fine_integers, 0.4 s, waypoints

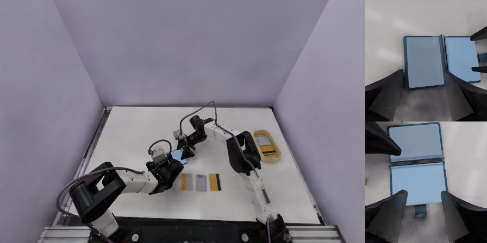R 388 41 27, -29 79 -54, 94 34 0, 57. L 308 127 34, 84 23 -50, 35 -92 16, 72. Camera -121 20 857, 66 1 -75, 0 -100 -1
38784,4066,2668,-12790,-18203,-7014,5662,30759,12678,3376,-26142,-6056,-15539,7183

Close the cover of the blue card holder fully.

38313,3916,1319,-12993,-18016,-6767,5580,30462,13073,2604,-26081,-5936,-15330,7176
